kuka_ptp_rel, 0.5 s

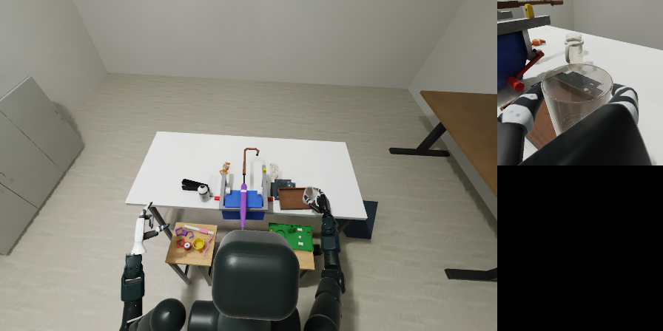R joints -35 -29 0 34 -4 8 0, 630 -291 106, 68 71 -18, 72 -70 -2, 65, tips 11 55 190, 27 134 188, 7 87 132, -14 98 127, -34 112 121. L joints 6 34 28 -25 -14 0 -1, 349 386 274, 64 -71 30, 63 71 32, 99, tips 5 68 195, -8 167 190, 15 94 146, 37 102 140, 57 114 132. Camera -41 1 1134, 62 4 -78, 10 -99 2

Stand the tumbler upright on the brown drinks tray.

R: PTP_REL {A1 -1.02, A2 0.82, A3 -0.13, A4 7.64, A5 -0.23, A6 -7.57, A7 -1.40}
R: GRIP(48.9)
L: GRIP(98.3)
